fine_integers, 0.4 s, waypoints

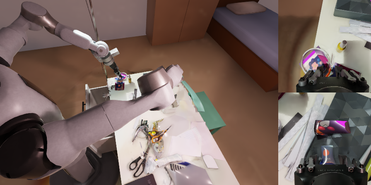R 639 -145 457, 8 33 -94, 97 -23 0, 52. L 568 154 469, 31 -15 -94, -42 -91 0, 29. Camera 116 -453 1260, 44 40 -81, 67 -74 0
63905,-14513,45679,-22711,-17991,-4005,5231,56838,15439,46901,29483,-6511,5195,2916

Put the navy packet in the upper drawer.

63919,-14509,45689,-22716,-17996,-4014,5126,56903,15437,46576,29491,-6533,5175,3052
